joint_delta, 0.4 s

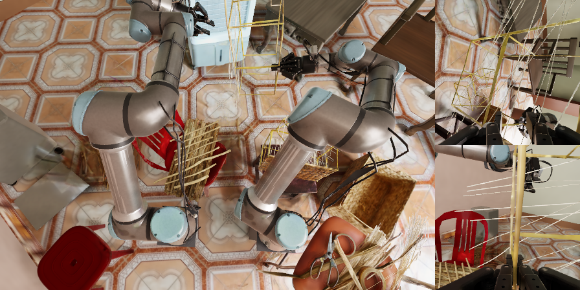R joints 61 -54 70 -49 -30 27, 673 -170 711, 6 96 -28, 100 -5 5, 7. L joints 91 -53 60 -108 -150 160, 770 123 813, 11 -86 -49, 19 -47 86, 37. Camera -22 58 1471, 38 0 -93, 6 -100 2

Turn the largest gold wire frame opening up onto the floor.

R500493506482499512493 L500497499501501500499
